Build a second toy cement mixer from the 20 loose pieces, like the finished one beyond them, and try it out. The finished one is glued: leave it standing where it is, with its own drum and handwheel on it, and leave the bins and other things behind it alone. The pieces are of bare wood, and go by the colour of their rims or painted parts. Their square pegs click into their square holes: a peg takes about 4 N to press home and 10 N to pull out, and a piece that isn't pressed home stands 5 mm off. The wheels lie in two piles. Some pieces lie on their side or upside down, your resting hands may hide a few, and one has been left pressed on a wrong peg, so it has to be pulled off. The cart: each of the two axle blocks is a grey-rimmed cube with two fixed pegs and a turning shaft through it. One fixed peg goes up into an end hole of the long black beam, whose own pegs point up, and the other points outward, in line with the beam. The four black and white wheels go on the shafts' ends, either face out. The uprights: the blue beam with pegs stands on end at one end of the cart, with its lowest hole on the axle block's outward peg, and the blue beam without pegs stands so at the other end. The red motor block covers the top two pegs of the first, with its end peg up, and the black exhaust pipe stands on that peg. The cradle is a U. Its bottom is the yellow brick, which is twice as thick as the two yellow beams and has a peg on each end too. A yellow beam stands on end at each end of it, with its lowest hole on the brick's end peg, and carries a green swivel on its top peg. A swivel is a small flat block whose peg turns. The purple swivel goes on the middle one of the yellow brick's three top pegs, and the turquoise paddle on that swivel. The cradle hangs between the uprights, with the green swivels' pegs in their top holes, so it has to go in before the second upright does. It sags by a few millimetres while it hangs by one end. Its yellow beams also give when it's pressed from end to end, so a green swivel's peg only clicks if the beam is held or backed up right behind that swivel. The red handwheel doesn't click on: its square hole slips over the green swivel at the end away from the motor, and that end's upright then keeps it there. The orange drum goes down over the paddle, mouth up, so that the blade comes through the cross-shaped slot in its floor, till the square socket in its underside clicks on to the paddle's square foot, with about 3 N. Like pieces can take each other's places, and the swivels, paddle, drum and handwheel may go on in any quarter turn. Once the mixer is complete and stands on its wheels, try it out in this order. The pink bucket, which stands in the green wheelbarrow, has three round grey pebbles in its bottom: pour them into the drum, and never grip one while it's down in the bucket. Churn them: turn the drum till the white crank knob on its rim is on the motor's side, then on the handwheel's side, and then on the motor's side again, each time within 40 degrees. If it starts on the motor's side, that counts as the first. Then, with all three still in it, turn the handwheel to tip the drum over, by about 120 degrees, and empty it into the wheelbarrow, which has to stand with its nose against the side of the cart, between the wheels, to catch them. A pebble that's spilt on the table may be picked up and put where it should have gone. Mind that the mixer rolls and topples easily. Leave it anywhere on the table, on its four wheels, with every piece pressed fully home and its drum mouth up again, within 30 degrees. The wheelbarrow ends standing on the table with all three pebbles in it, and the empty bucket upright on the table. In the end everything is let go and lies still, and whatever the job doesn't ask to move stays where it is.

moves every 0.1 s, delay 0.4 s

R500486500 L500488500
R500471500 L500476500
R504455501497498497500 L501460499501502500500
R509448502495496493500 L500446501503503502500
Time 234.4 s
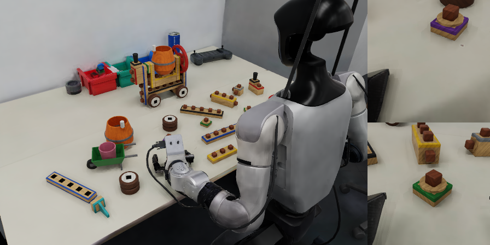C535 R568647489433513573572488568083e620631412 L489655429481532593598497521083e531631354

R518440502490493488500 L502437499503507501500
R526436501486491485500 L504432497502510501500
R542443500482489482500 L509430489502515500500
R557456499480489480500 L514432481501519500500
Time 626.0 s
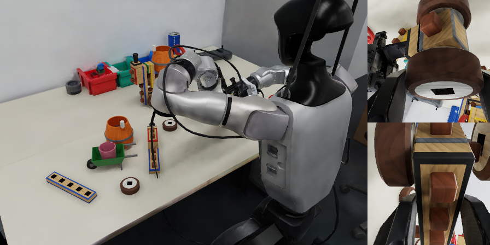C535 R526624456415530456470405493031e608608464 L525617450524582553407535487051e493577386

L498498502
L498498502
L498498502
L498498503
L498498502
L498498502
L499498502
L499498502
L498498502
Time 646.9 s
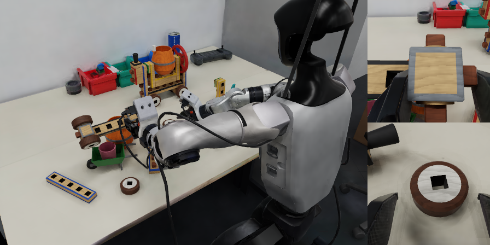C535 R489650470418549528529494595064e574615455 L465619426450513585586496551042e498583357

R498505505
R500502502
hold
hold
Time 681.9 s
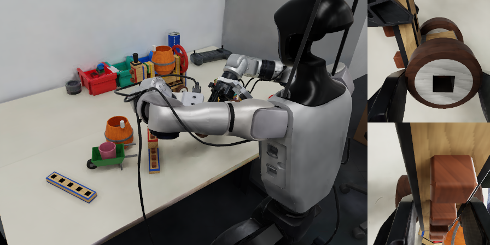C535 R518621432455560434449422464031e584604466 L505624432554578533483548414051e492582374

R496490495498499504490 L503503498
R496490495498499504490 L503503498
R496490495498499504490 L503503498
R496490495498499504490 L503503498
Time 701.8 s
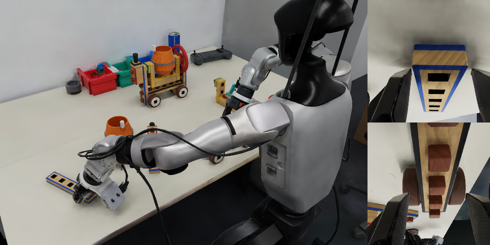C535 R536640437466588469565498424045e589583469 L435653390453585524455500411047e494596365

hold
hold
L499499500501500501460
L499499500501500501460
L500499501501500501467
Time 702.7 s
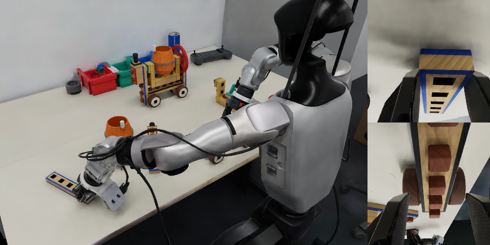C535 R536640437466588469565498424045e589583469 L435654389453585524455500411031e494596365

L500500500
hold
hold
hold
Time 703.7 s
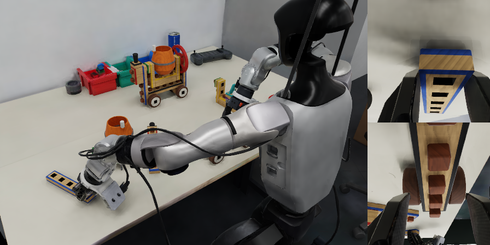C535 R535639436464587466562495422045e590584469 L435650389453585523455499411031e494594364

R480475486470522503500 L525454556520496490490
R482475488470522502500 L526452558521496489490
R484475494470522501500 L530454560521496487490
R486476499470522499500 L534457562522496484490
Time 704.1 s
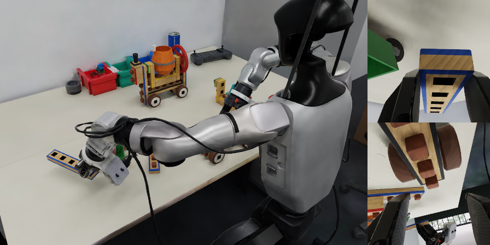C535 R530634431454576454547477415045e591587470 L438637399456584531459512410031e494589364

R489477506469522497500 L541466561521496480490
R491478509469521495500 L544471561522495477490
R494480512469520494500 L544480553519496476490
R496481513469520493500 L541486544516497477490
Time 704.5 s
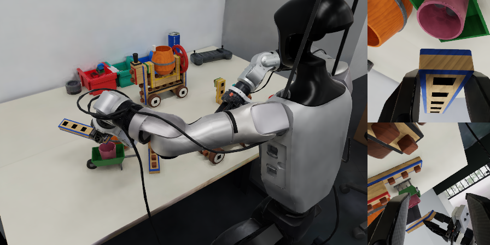C535 R523625427438556446521445419045e594592470 L447621419465580548470539413031e493588366

R501484515468518492500 L543490539514498475490
R503485517467517492500 L547492539514498473490
R507488518466515491500 L556492538514500468490
R510489519466514491500 L561491536513502465490
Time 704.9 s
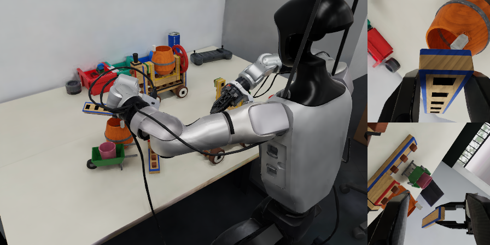C535 R520619431429544445501422437045e597594469 L458616434479577561486559421031e492591369

R514491519465512491500e518507495 L565489530512506463490
R517493519465510492500e518507495 L566489524510509463490
R521492519464508494500 L565487515509513463490e504524510
R524490521464507495500 L564483510509515464490e506526511
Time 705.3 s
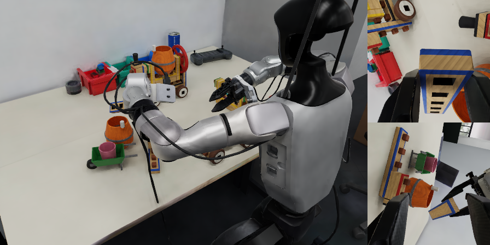C535 R521614439420531448479405477045e604595468 L476616447506570571514570430031e492597372

R530492519462506496500 L560477501509518465490
R535494518462505497500 L557472495509521467490
R540493517463503500500 L555467487509524469490
R542492518463502502500 L553464481510526470490
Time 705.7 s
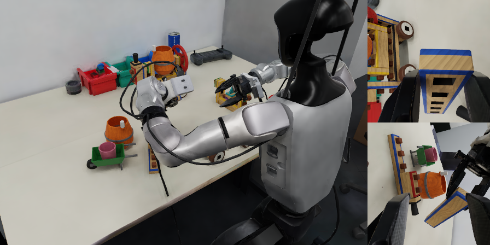C535 R526613447417520448469406513045e609597467 L494617453537557574534565432031e493603375

R538492516467502503500 L548464476510526472490
R533493516471503502500 L546464475511527473490
R514494506481502502500 L538468478510523478490
R497495498489502501500e503506497 L532472481509519482490
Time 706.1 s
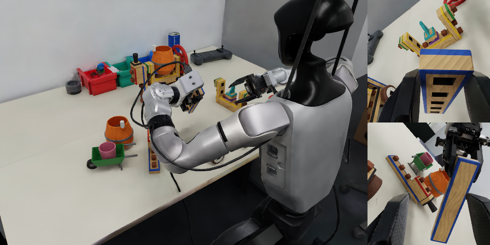C535 R538612454414501448467422553045e615598464 L512612451570531564542554427031e495610377

R492498494495501500500e502505498 L520482487506512489490
R495498496 L511489493504507494490
R498497499 L505493497503503498490
L504494498503502498490
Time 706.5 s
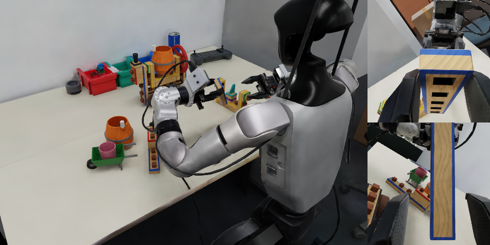C535 R546610459413485452469440574045e618599463 L525603444590503543537549421031e498615379

L504494499503502498490
L504494499503502498490
L504494499502501499490
L503494499502501499490
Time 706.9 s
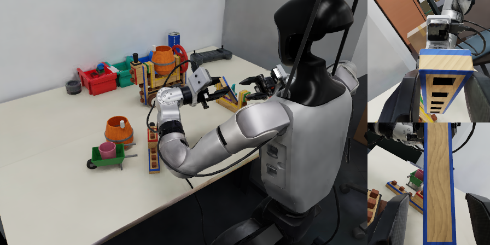C535 R544610458413484453470442576045e618600462 L528601443593496537534549420031e499617380

L504494499503501499490
L503494499503501498490
L503494499503501499490
L503494499503502499490
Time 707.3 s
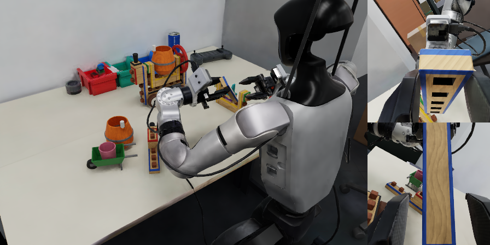C535 R544609458413483453470442576045e618600462 L528601442593496537534549420031e499617380

L503494499503502499490
L503494499503502499490
L504494499503501498490
L504493499503501498490
L503494499
L502495499
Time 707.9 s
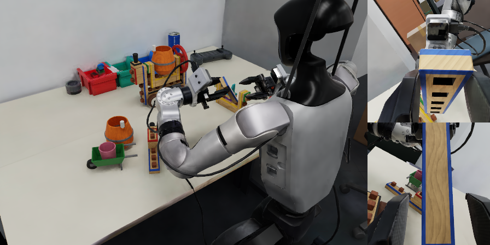C535 R544609458413483453470443576045e618600462 L528601442593496537534548420031e499617380

L502496500
L502496499
L502496499
L502496499
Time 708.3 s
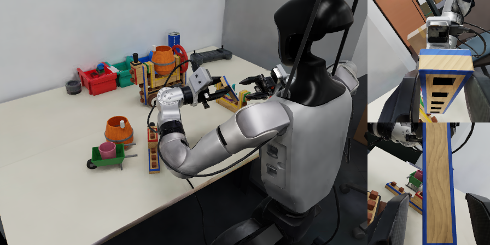C535 R544609458413483453470443576045e618601462 L529601442593495537534549420031e499617380

L502496500
L502496500
L502496500
L501496500
R490502498500499500500 L501497499
R480503495 L501497499
R475503493500499500500 L502497499
R478502493 L502497500
R482500493 L501497500
R484498492 L501497500
R490499494 L501497500
R495499496 L501497500
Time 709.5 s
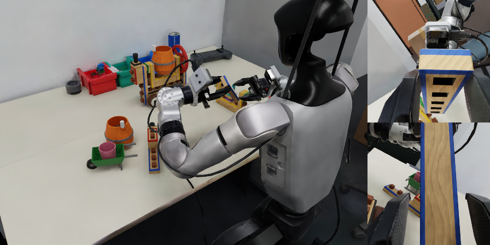C535 R539610456414483453470443576045e615602463 L529601442593495537534549420031e499617380

R498499498 L501497500
R498499498 L501497500
R498499498 L501498500
R498499498 L501498500
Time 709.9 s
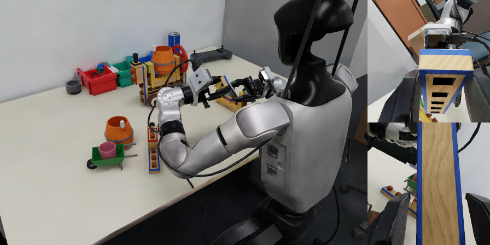C535 R534610455413483453470443576045e613603464 L529601442593495537534549420031e499617380

R498499498
R498499499
R498498498
R499499499
hold
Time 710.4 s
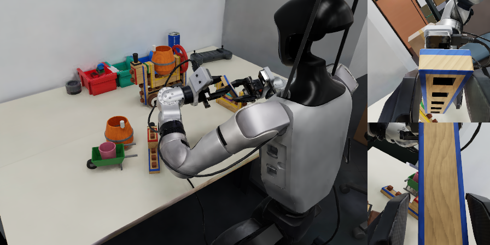C535 R534610455413483453470443576045e613603464 L529600442593494536534550420031e499617380

hold
hold
R499499500500499500460
R499499500500499500460
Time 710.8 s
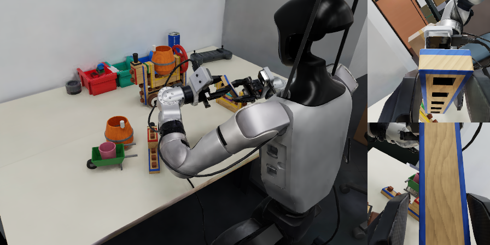C535 R534610454413483453469443576045e613603464 L529600442593494536534550420031e499617380

R500500499500499500469
R500500499499499500469
R500500499499499500469
hold
hold
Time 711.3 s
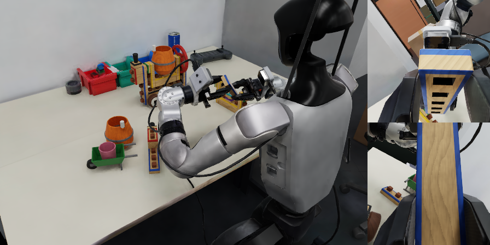C535 R534610454414483452469443576031e613603464 L529600442593494536534550420031e499617380

hold
hold
hold
L500500499500501501516
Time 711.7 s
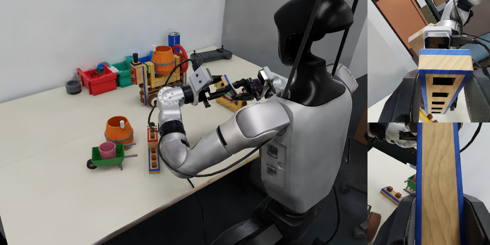C535 R534610454414483452469443576031e613603464 L529600442593494536534550420031e499617380

L500500499500501501516
L500500499500500500513
L499502500
L499502500
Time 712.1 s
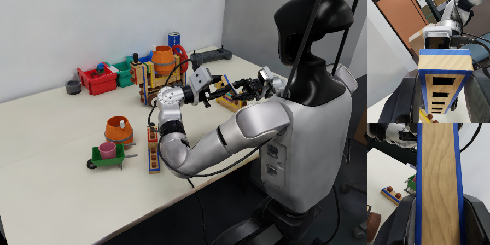C535 R534610454414483452469443576031e613603464 L529600442593494536535550421031e499617380

L499502500
L499502500
L499502500
L499502500
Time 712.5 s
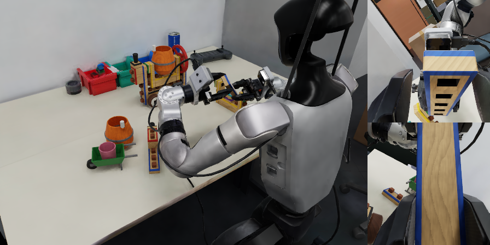C535 R534610454414483452468443576031e613603464 L529600442593493536534550421045e499617380

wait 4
L490502496
L479502492
R502498504499503499490 L477501491
R504497507497506497490 L481500493
R509493515493513493490 L490500496
R512490521489519490490 L495500498e495491497
R516490528485525487490 Le494490497
R517492530482527486490
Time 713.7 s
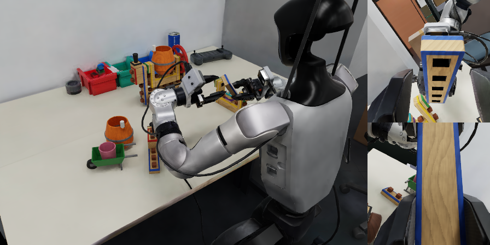C535 R535609455412484454470444577031e615601463 L523601440593493536534550420045e498616379

R519496532481529485490
R519500532480529484490
R520504532480530484490
R521506533480530484490
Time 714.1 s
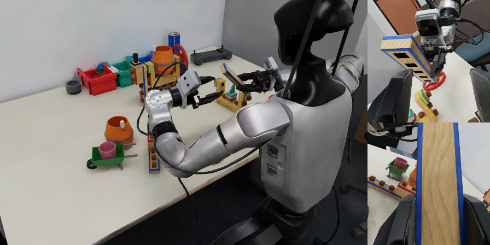C535 R540605466402493482487458590031e623590459 L522601439593494536534550420045e497614378

R522506533481530484490 Le496493499
R522506534481530484490 Le496492499
R522510533481530484490
R523514533481530483490
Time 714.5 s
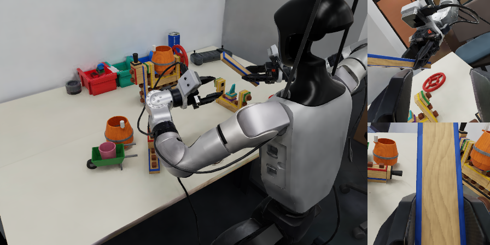C535 R548605478402512518515478596031e629577452 L522601439593493536534550420045e497613378

R524528533481530483490
R526540534482530483490
R524556531485527485490
R522563530488524487490
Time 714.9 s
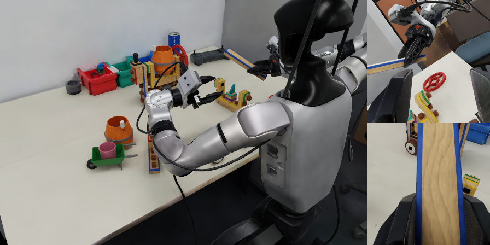C535 R554607489416532543542490590031e631572447 L522601439593494536534550420045e496612378

R520566526491520489490 Le497493500
R520566524492518490490 Le496492499
R517555521496514491490
R514545519497512493490e490532509
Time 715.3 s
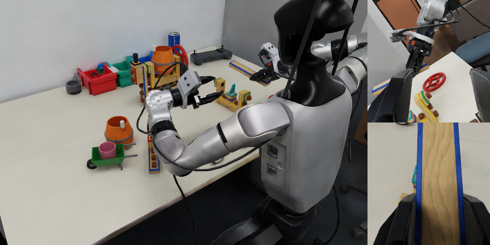C535 R562625499443558557569498572031e628578453 L522601439593494536534550421045e496611378

R511525514500507495490e496521503
R506507510502504498490
R501493510504501500490
R500496505
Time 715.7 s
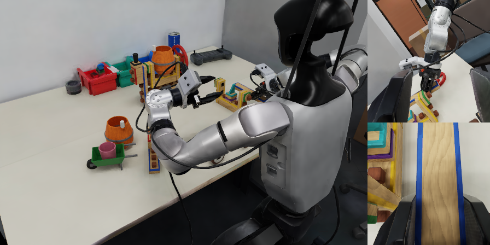C535 R567647504460570559581497559031e624588460 L522601439593494536534550421045e495610378

R501498504
R500498504
R500498504
R500498504
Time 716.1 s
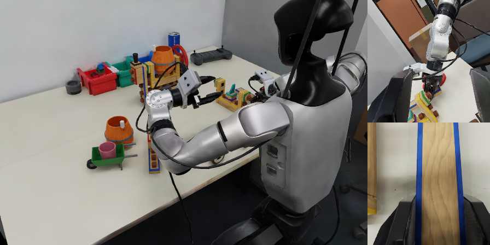C535 R568649505463571560583495556031e623592460 L522601439593494536534550421045e495610378

R500498503
R500498503
R500498503
R500498504
R500498504
R500498503
R500499502
R500499502
R500499502
R500499502
R500499503
R500499503
R500499502
R500499502
R500499502
R500499502
R500499502
R500506502
R500513502
R500516503
R502515502
R501512502
R501510501
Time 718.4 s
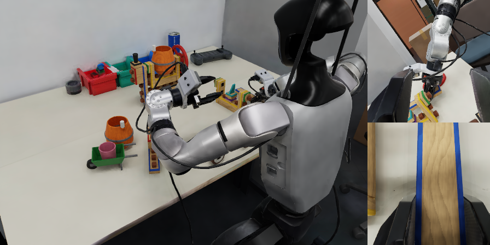C535 R568650506463570561583495556031e623593460 L522601439593494536534550421045e495610378

R500506501
R501505500e502506498
R502505499e502505498
R501504498
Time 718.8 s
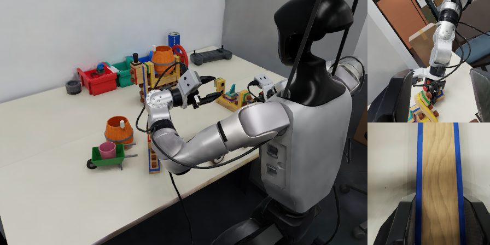C535 R568654507464570562583495555031e622596461 L522601439593494536534550421045e495610378

R502504497
R502504498
R502505498
R502505498
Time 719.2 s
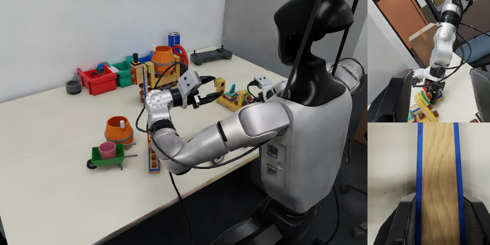C535 R568654507463569562583495555031e622597460 L522601439593494536534550421045e495610378

R502505498
R502504498
R502505498
R502504497499499499515
R502504497499499499515
R502504497499499499513
R501504497
R501504497
R501504497
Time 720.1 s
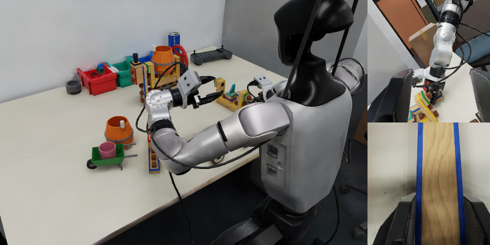C535 R568654507463569563583494555037e622597460 L522601439593494536534550421045e495610378

R501504497
R501504497
R501504497
R501504497
R501504497
R501504497
R501504497
R501504497
R501504497
R505497491 L495504500494496502500
R509489485 L490508500488491504500
R511476478 L483515500479485506500
R509463478500499501500 L480518500475482506500
R497452476501492502500 L476517500471479507500
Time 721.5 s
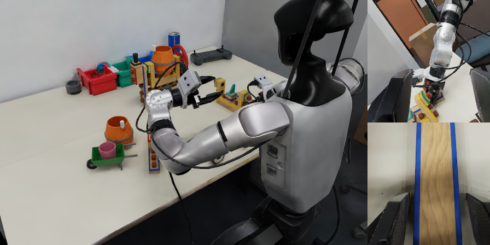C535 R569654507463569563583494555044e623596460 L521601439593494537535550421045e495609377

R486448472500485502500 L475515499470478506500
R477447468499479502500 L474510499469477506500
R475450465500474503500 L474507499469476505500
R484469474497484500500 L484505500479484503500
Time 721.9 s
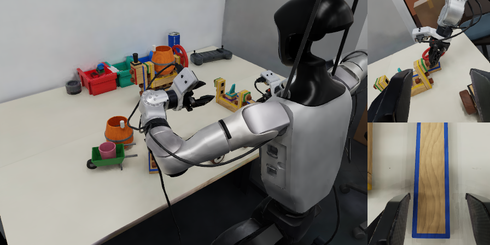C535 R573646501464570561582492557044e627588457 L515604439584512553547534418045e494601369

R484482470495482498500 L483506499478484503500
R482491462493477495500 L478506498475481504500
R481503453492472493500 L470506496469476506500
R478508452494469494500 L468510494466474506500
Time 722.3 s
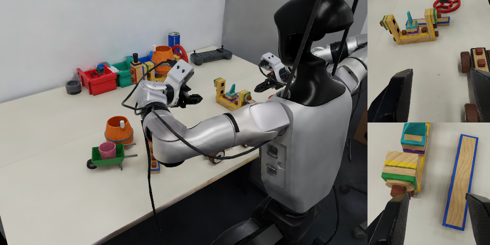C535 R564624491444565552563491578044e629575451 L505606438563543565568511427045e494588363

R474506454497468497500 L467513493465473507500
R471500457500466499500 L465513492464472507500
R470498458501466500500 L463520490464471507500
R471498459501466501500 L461526490465470508500
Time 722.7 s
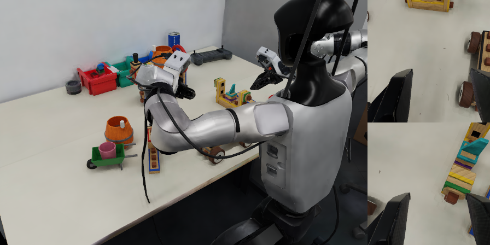C535 R556620480435568533539494592044e629574452 L500604438549561563579499439045e494583366

R471502461501467501500 L462545489465470508500
R470506462501468501500e463504522 L463557490466471509500
R471517464501469501500e459509521 L467567490470475508500
R474528467501471501500 L468569491474477509500
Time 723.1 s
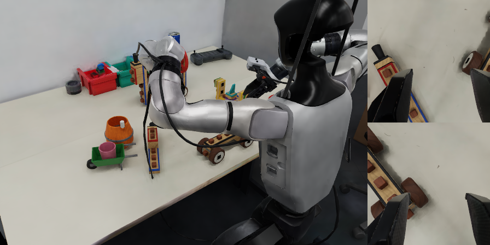C535 R545622463429570501498496600044e622576458 L492606437526585545593489466045e492579379

R479531473500476500500 L474559493480482508500
R481525480501481501500 L477547495484485508500
R489513491501490501500 L482525496491491506500
R494505497501496501500 L488511496496495505500
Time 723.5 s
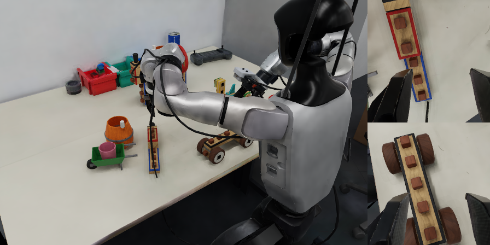C535 R534626447434570473458496591044e610579466 L483625436511598514599490498045e493582393

R498500501 L491500497498498504500
R498499500 L495499499
R498499500 L496499499
R498498500 L497499500
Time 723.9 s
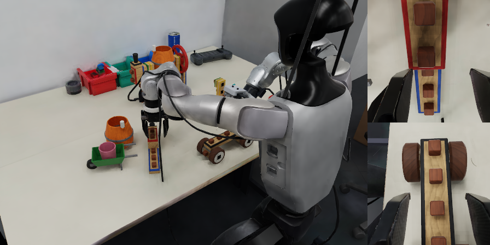C535 R528634439441570460440496580044e599585469 L478640435505600499599495513045e496590402

R498498500 L497499500
R499498499 L497499500
R498498499 L497499500
R498498499 L497499500
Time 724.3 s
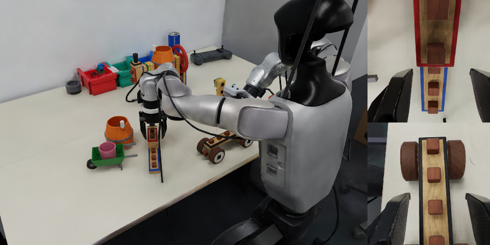C535 R528634440441570460440496580044e599585469 L477640435504600498599497515045e496590402

R498498500 L497499500
R499498499 L497499500
R498498499 L498499500
R498498499
R498498500
R498498499
R498498499
R498498499
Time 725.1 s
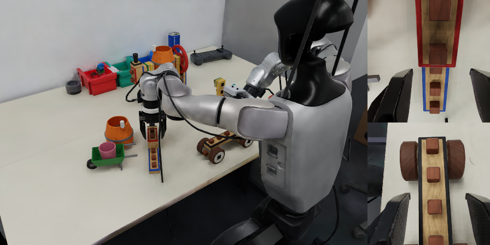C535 R528634440441570460440496580044e599585469 L477640435503600498599498515045e496590402

R499498499
R498498499
R499498499
R498499500
R499499500
R499499500
R499498500
R495508496 L499511498
R491517492501499501500 L498523497
R488522491 L499530497
R487520494 L499528500
R488517495 L499523501
R489514496 L499521501
R492508498 L499513500
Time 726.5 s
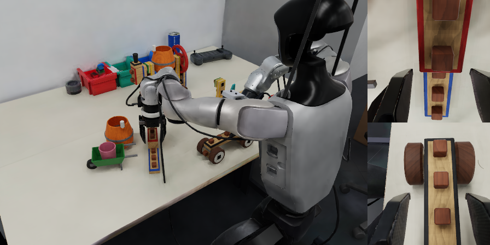C535 R527639436442570458439496579044e596588470 L477646434502600496599499514045e496593402

R495503500 L499506500
R498500501 L499502500
L500502499
L501502499
